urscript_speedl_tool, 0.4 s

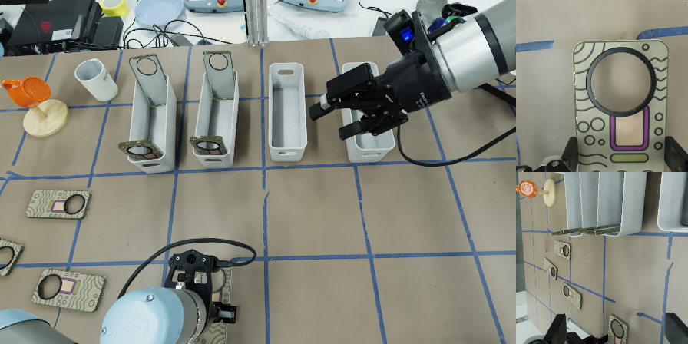R 92 389 259, -75 66 -3, 66 75 4, 87. L -131 638 -17, 3 100 3, 100 -3 -6, 77. Camera 693, -4 91 42, 100 5 0

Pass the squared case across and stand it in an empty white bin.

speedl(in_tool([-0.002, -0.010, 0.007, 0.05, -0.02, 1.23]), a=5) # right
rq_move(0) # right
speedl(in_tool([0.232, 0.058, -0.086, -0.45, 0.44, 0.91]), a=5) # left
rq_move(149) # left
